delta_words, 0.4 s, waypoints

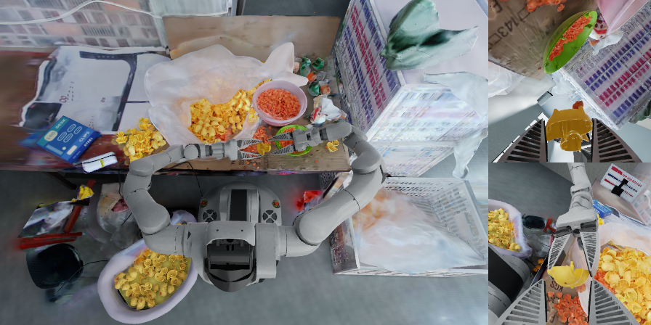R 134 1077 649, -87 49 5, -19 -43 88, 57. L 73 1100 654, 99 9 11, -2 -67 74, 60. Camera 1268, 0 89 46, 100 0 0

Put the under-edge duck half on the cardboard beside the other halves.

R right 5 up 4 near 6 tipnear 1 cw 1 tipleft 1 open 1 L right 10 up 1 near 3 tipnear 1 ccw 1 tipright 2 close 14
